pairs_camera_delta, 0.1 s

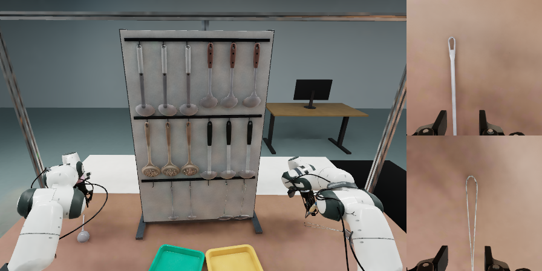R 663 458 1352, 38 92 10, 55 -31 77, 42. L -732 435 1387, 7 95 31, 91 -18 37, 37. Camera 1057, 0 -92 -38

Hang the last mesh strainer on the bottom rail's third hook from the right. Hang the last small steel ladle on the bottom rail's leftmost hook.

R: position x=+0 y=+0 z=+0 rotation rx=+0.1 ry=+0.0 rz=+0.0 grip=+1 | L: position x=-14 y=+0 z=-7 rotation rx=-0.9 ry=-1.9 rz=+0.8 grip=+1
